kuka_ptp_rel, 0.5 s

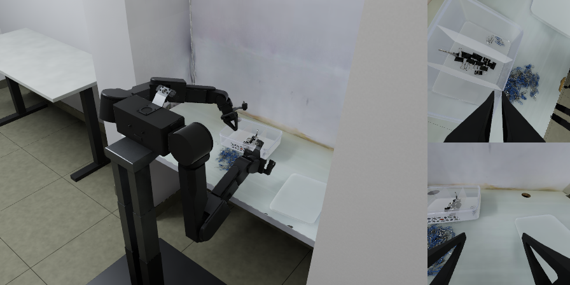R joints 1 5 -2 -113 -5 0 43, 443 -231 120, 93 0 -36, 0 -100 1, 99. L joints 73 -19 -86 56 85 -26 -56, 565 28 124, 6 -49 -87, -87 -45 20, 13. Camera -818 -1002 1214, 63 53 -56, 65 -76 0

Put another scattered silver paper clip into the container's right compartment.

R: GRIP(99.3)
L: PTP_REL {A1 1.62, A2 -2.57, A3 -0.93, A4 -10.56, A5 -10.88, A6 -32.57, A7 10.50}
L: GRIP(14.8)
